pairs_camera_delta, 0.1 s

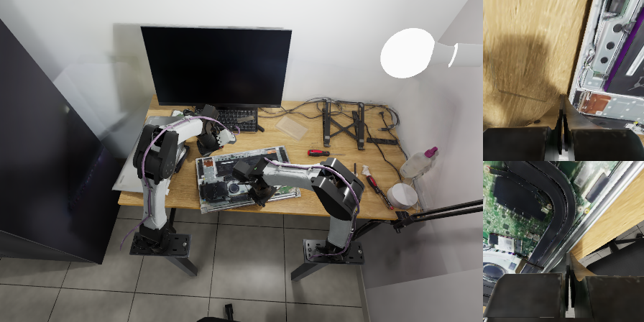R 68 161 983, 17 36 92, 69 62 -37, 0. L -148 -28 1100, 19 39 90, 32 84 -44, 0. Camera 945, 1 -51 -86

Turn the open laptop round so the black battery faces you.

R: position x=+6 y=+4 z=-8 rotation rx=+0.8 ry=-2.6 rz=+1.4 | L: position x=-13 y=+48 z=-33 rotation rx=-4.6 ry=-3.5 rz=-4.9
